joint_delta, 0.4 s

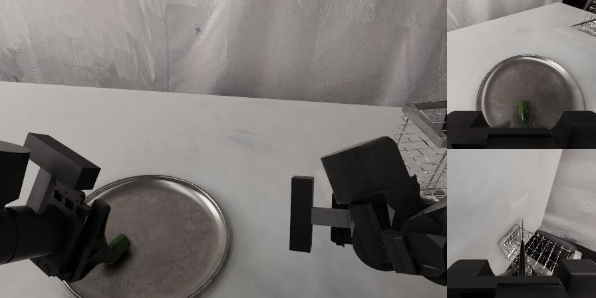R joints 32 93 29 15 47 -67, 324 -269 121, 77 -37 -52, 58 5 81, 36. L joints -19 77 19 21 12 9, 279 165 45, 66 -46 -59, -57 -82 0, 42. Camera -9 16 464, 78 -5 -62, 0 -100 8

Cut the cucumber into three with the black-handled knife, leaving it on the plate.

R442517476590461443501 L443571498582419435501
